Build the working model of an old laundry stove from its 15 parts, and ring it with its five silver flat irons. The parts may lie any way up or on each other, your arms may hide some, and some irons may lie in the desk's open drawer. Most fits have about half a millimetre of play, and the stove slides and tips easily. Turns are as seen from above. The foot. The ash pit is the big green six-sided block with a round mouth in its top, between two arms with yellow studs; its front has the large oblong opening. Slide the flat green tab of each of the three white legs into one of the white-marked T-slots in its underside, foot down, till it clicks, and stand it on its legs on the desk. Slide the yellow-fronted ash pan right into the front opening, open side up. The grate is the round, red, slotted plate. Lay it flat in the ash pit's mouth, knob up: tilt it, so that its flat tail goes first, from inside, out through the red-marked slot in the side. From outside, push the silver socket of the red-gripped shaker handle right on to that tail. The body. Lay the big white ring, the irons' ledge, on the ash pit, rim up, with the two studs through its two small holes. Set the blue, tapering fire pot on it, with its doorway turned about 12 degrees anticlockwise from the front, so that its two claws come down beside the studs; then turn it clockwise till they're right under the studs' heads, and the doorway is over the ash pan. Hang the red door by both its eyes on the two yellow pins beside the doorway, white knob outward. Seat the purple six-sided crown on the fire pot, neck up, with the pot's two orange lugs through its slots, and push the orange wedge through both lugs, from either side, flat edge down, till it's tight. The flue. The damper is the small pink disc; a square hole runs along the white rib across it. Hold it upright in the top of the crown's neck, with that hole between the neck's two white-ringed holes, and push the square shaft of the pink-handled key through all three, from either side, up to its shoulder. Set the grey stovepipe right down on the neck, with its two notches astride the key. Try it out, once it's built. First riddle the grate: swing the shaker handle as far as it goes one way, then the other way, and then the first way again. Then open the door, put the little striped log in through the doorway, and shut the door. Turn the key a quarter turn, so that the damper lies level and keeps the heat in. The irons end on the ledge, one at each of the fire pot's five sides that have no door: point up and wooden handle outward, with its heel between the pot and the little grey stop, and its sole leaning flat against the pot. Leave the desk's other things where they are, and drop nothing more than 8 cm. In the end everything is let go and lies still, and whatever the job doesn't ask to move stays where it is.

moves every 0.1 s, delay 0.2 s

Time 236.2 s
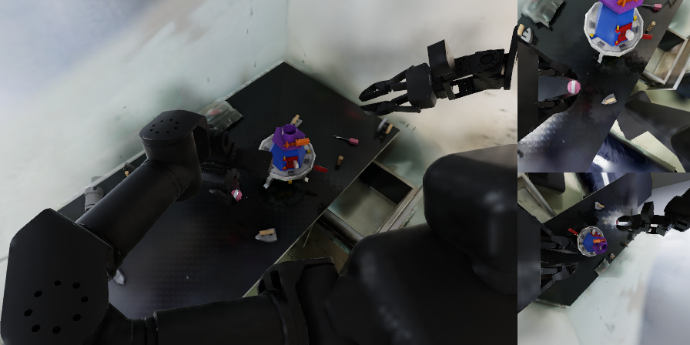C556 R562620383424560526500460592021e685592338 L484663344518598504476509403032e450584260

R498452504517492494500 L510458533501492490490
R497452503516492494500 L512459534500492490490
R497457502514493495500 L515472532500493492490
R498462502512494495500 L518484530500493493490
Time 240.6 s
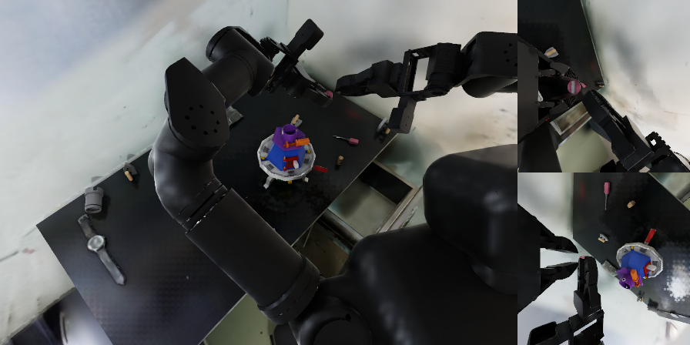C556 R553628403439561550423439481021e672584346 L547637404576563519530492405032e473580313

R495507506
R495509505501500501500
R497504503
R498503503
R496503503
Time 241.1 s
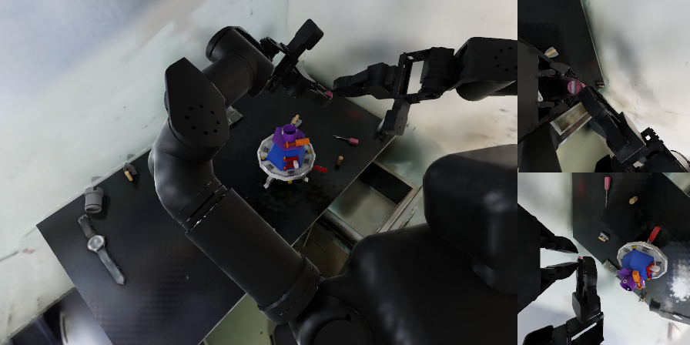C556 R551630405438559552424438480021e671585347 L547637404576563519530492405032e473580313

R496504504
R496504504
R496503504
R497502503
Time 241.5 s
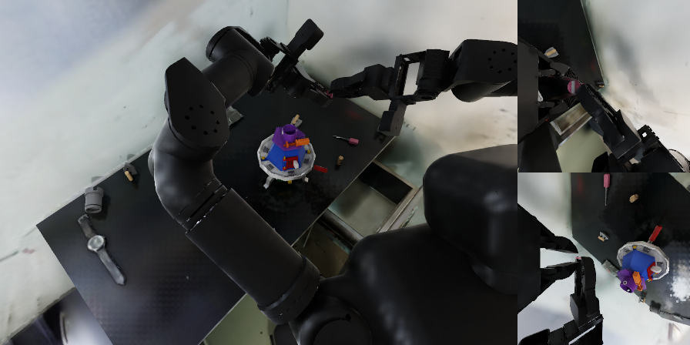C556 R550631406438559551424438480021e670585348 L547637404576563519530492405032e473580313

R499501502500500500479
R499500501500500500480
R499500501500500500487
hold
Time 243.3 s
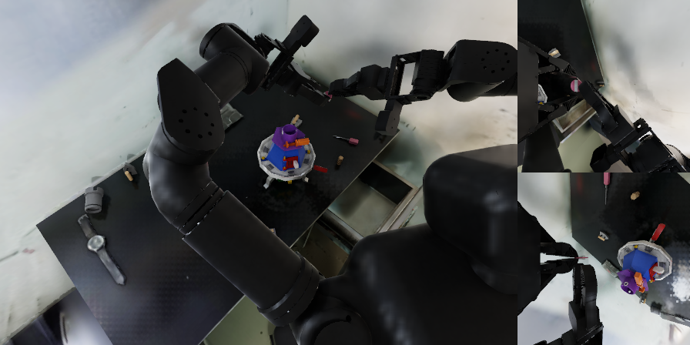C556 R549632407438559552424438480002e668585349 L543633402576562519530492405044e471579310

R501495500497502505499 L496484495516503501480
R503491500494503510499 L500486495517503501492
R505487500491504513499 L503487495518503501500
R505486500490505514499 L503486496518502502500
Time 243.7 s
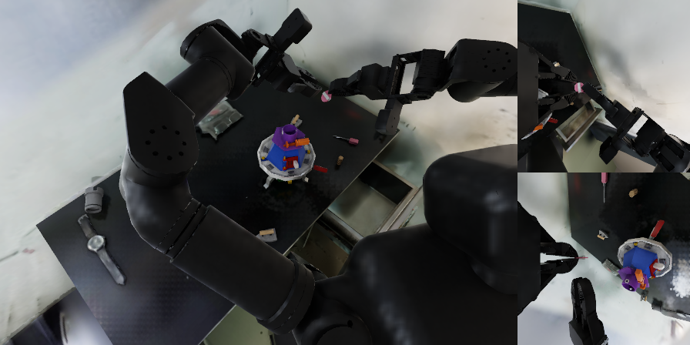C556 R549631407436558551427434484002e669586349 L538626401575559529528512405020e464579302

R505484501490505515499 L503487496518502503500
R505485500489505515499 L503486495518502503500
R506485501488505514499 L502487495517502503500
R505485500488504514499 L502488495517501504500
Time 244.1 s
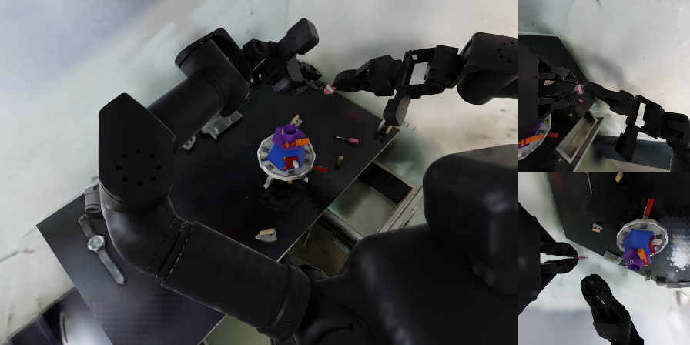C556 R551626407428551547442419500003e675590347 L539620400574552542524538411018e459581295

R505485502489504514499 L502488496517501505500
R506485503488504514499 L503487495517501505500
R507485503487503514499 L503486496517500505500
R507484502488503513499 L503487495517500505500
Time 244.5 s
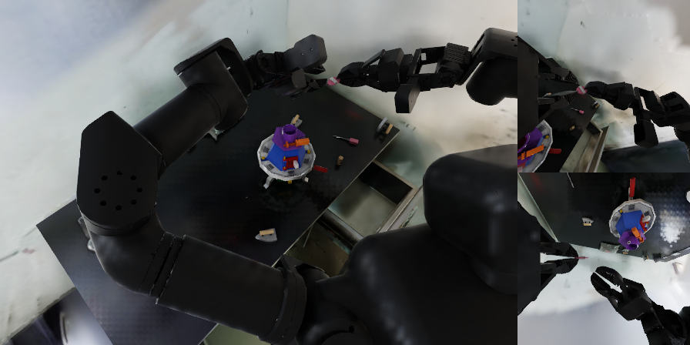C556 R552620407421544543460410519003e679594345 L539614399572544554520561423018e456582289

R506484503487503513499 L503487496517500506500e494506489
R506484502487502513499 L503488496516499507500
R506489503491502509499 L506493500510499504500
R504493503495501505499 L507498502505500502500
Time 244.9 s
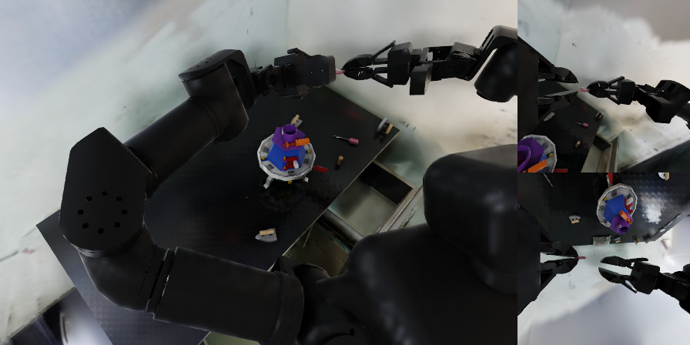C556 R554614407415536537479410538003e682596343 L539609398568535565514580442018e454584285

R502495501497501504499 L505501505503500501500
R503495502498501503499 L505501504502500501500
R502496501497500503499 L505501504502500501500
R502496500497500503499 L505500505503500501500
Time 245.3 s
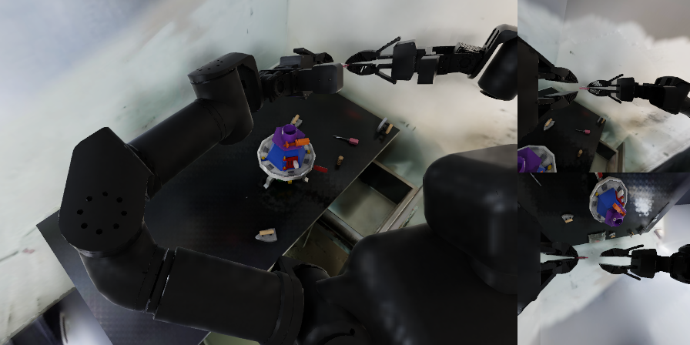C556 R555612408413532536486412546003e683598342 L542608399567532568512585448018e454583285

R503497502 L503501504
R502497501 L501501502
R501498501
R501498501
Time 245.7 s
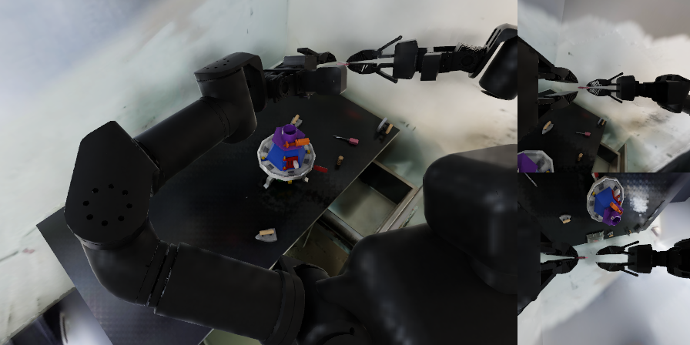C556 R555611408412531535488413548003e683598342 L543608400566531568511586451018e455583287

R501498501
R501498500
R501498500
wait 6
L504502504
L507503507
L507504506500499500500
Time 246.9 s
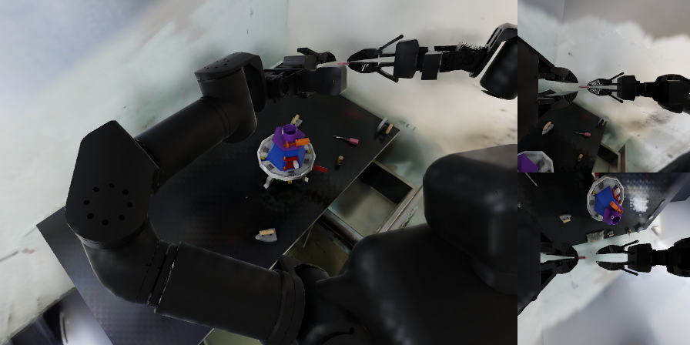C556 R556610408412531535489413548003e684598342 L544608401566530568511586451018e455583287

L503502504
L503503503
L504503504
L504503504
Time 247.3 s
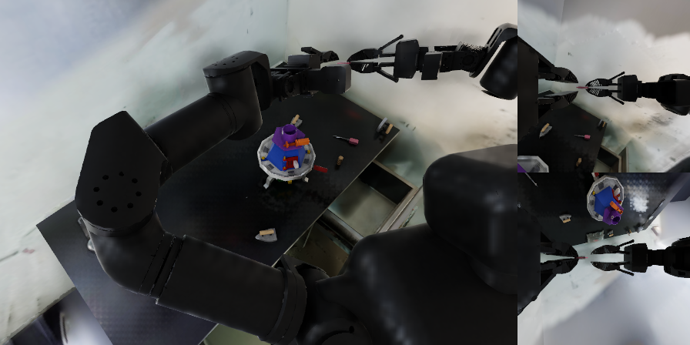C556 R556610408412531535489413548003e684598342 L546609403566530569511587452018e457582290

L504502504
L504502505
L502502503
L500501501499500500481
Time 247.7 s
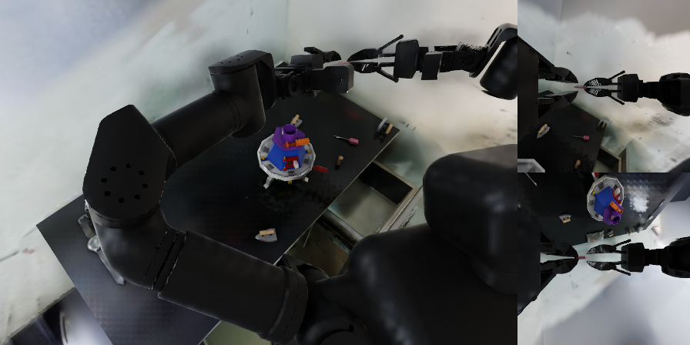C556 R556610408412531535489413548003e684598342 L548610404566530569511587451018e458581292

L499500501499500500481
L500500500500500500489
hold
hold
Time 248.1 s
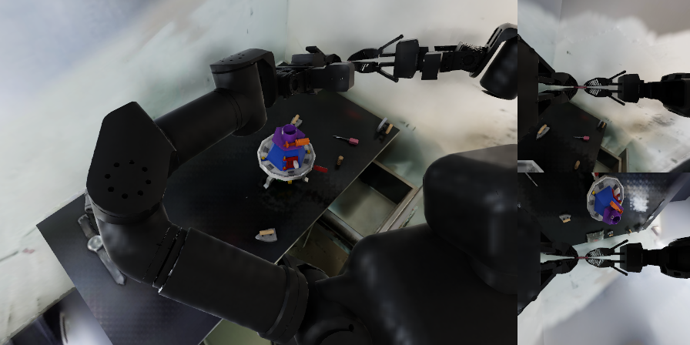C556 R556610408412531535489413548003e684598342 L548610405566531569511586451002e458581293

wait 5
R500500500500500500515
R500500500500500500516
R504498499500500500513
R508497497500500500505
R520494494
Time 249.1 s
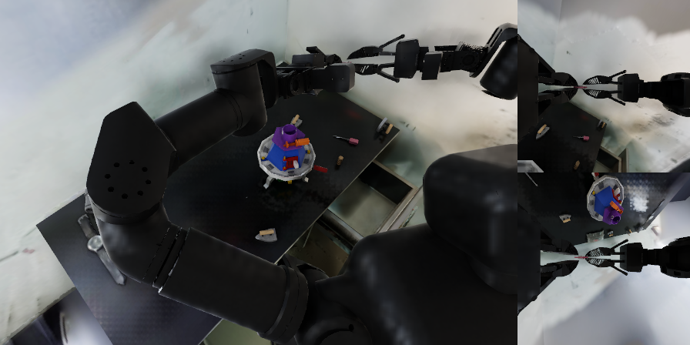C556 R556610408412531535489413548014e684598341 L548610405566530569511587451002e458581293

R529493490499501501500
R528507494494503503516
R522522496490504504516
R515524498491504503512
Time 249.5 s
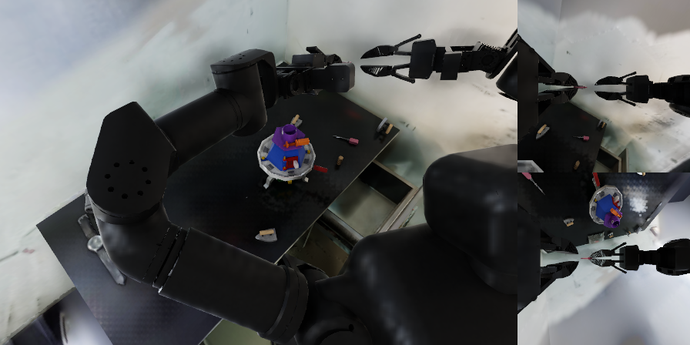C556 R564609405412531535490414550019e690600336 L548610405566530569511587451002e458581293

R512526500491504503500 L491496497496499501498
R511532502489505504500 L483491494492498503498
R511534503489505503500 L482487496493497503498
R510533501489504503500 L480486495491497503498
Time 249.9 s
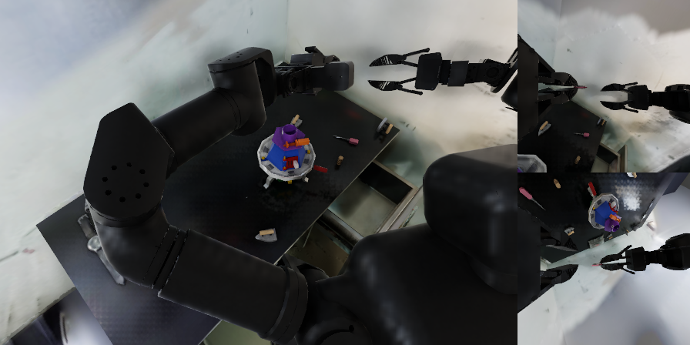C556 R570618404412530536498421562032e694603331 L546610404565535567510584447003e458580292

R511535502488505504500 L475485492489497504498
R511533502489505504500 L475482494491496504498
R511533502489505504500 L476483494491496504498
R512535503488505504500 L474483492489496504498
